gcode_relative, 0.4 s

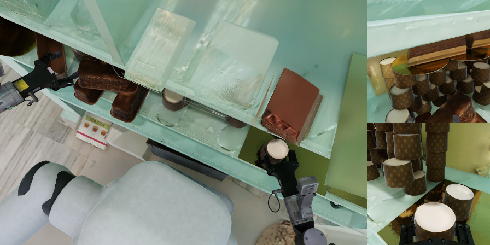R 349 -182 45, 76 63 -18, 64 -77 0, 57. L 262 439 186, 90 -35 -27, -38 -93 -5, 71. Camera 91 -7 929, 23 12 -97, 46 -89 0

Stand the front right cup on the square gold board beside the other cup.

T1 G91 G1 X0.3 Y-0.1 Z-2.0 A0.0 B-0.4 C-0.2 S70.5
